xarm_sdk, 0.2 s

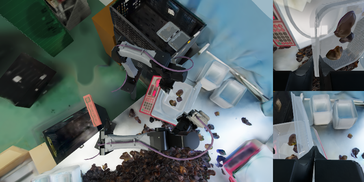R 386 95 391, 30 92 -24, 95 -30 2, 0. L 260 176 270, 41 -3 -91, 91 -8 41, 8. Camera 168 -67 1058, -9 21 -97, 91 41 0
right.set_servo_cartesian([385.9, 95.3, 390.7, 175.5, -75.9, 76.7])
right.set_gripper_position(0)
left.set_servo_cartesian([259.7, 176.1, 269.8, 155.7, -0.2, 85.0])
left.set_gripper_position(76)

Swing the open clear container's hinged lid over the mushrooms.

right.set_servo_cartesian([354.2, 99.1, 377.4, 182.3, -74.3, 68.0])
left.set_servo_cartesian([259.7, 176.1, 269.8, 155.7, -0.3, 84.9])
left.set_gripper_position(0)
